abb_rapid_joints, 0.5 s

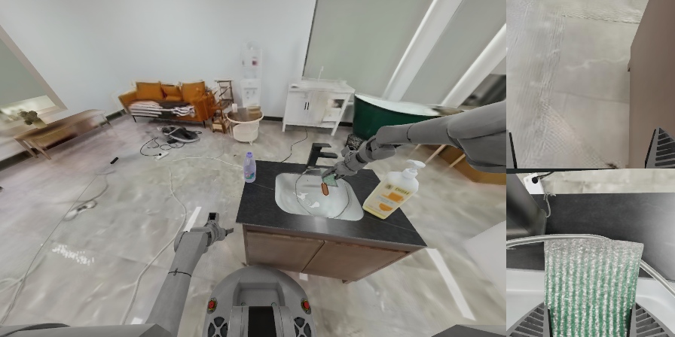R joints 44 -43 -144 -48 128 -34 13, 667 -422 27, 40 13 -91, -4 -99 -17, 69. L joints 66 0 1 -103 -1 56 -1, 447 212 -182, 51 -3 -86, -1 -100 3, 119. Base. Camera 51 26 640, 75 0 -66, 0 -100 0
T_ROB_R: MoveAbsJ [44.2,-43.2,-143.6,-48.1,128.3,-34.5,13.0], vmax, fine, tool0;
T_ROB_R: g_MoveTo 69.2;
T_ROB_L: MoveAbsJ [66.5,-0.4,0.6,-102.8,-0.7,55.5,-0.6], vmax, fine, tool0;
T_ROB_L: g_MoveTo 118.9;
Set_base [0.0,0.0,0.0];

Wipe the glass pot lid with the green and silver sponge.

T_ROB_R: MoveAbsJ [46.2,-46.2,-143.8,-54.7,128.2,-31.9,10.3], vmax, fine, tool0;
T_ROB_R: g_MoveTo 66.7;
